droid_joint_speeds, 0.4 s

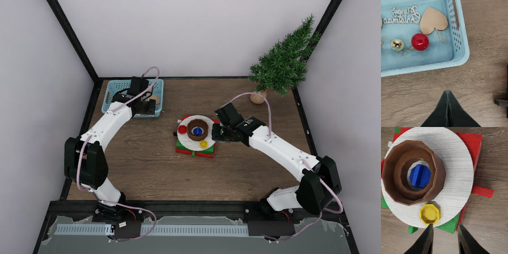R joints 37 79 62 -42 1 37, 280 -102 159, 42 29 -86, 5 -95 -30, 23. L joints -17 95 79 -41 -6 -8, 413 201 175, 55 -4 -83, -12 -99 -3, 0. Camera -168 -8 952, 52 2 -85, 0 -100 -2

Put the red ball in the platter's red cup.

[-0.10, -0.33, -0.32, 0.19, -0.10, -0.37, 0.75, 0.20, 0.44, 0.45, -0.18, 0.07, 0.12, 1.00]
